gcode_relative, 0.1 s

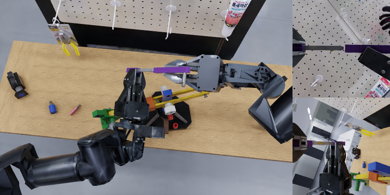R 460 -31 516, 13 94 -32, -94 2 -34, 13. L 483 61 429, 94 0 33, 21 -78 -59, 13. Camera 136 -7 1164, 36 4 -93, 11 -99 0

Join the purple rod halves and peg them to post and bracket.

T1 G91 G1 X0.0 Y0.0 Z0.0 A0.0 B0.0 C0.0 S0.0
T2 G91 G1 X-0.9 Y0.0 Z0.8 A0.1 B0.0 C0.0 S0.0
